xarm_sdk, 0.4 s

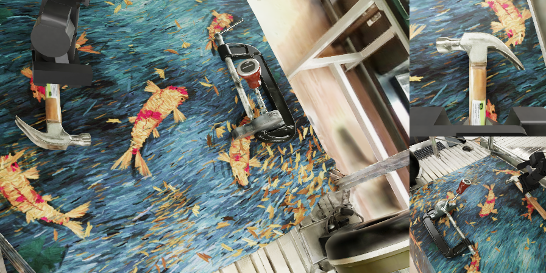R 400 -215 36, 39 -13 -91, -24 -97 3, 27. Camera 804 -371 766, -23 50 -84, 39 83 38
arm.set_servo_cartesian([400.2, -214.8, 35.6, 178.0, -24.0, -13.1])
arm.set_gripper_position(311)

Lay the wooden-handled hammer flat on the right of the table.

arm.set_servo_cartesian([399.3, -211.5, 19.6, 180.3, -23.8, -12.4])
arm.set_gripper_position(0)
